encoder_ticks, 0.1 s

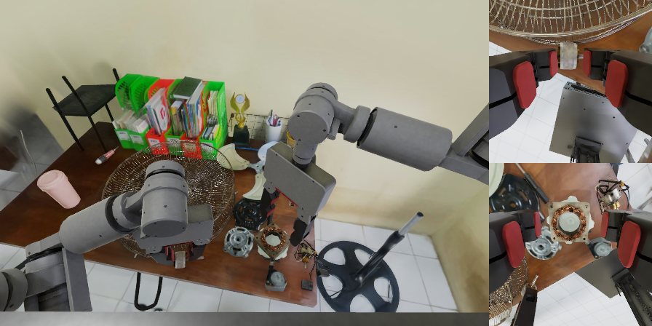R joints -4 95 10 -63 -99 -94 -66, 533 -117 136, 2 5 -100, -75 -66 -4, 106. L joints -124 -101 160 -99 -22 125 -92, 461 205 70, 13 15 -98, 19 -97 -13, 53. Torso joints 592. Base. Camera 133 -3 799, 72 1 -70, 0 -100 0
1999,3125,2162,1337,924,977,1302,106,636,903,3868,926,1797,3467,1004,53,592,0,0,2048

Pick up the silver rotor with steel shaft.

1999,3125,2162,1337,924,977,1302,106,638,904,3868,927,1799,3463,1004,63,592,0,0,2048
